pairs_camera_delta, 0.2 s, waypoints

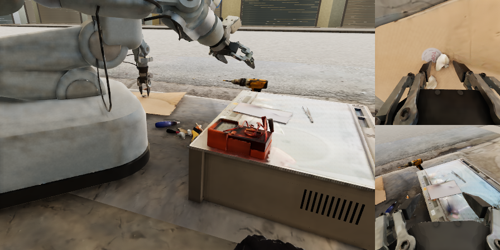R 163 -184 781, 59 32 74, 67 31 -67, 101. L -287 -206 1701, 0 92 40, 88 19 -44, 53. Camera 512, 0 -92 -40

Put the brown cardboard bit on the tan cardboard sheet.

L: position x=+0 y=-1 z=+0 rotation rx=+0.0 ry=+0.0 rz=+0.1 grip=+1
